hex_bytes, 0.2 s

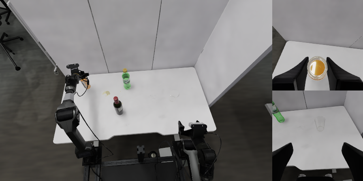R 282 819 256, -8 51 86, 100 9 4, 99. L -437 852 646, -15 68 71, 98 0 21, 34. Camera 1068, -2 86 51, 100 3 0

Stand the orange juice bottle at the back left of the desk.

80080080080080080000084871C84985C7FF7A6AF7
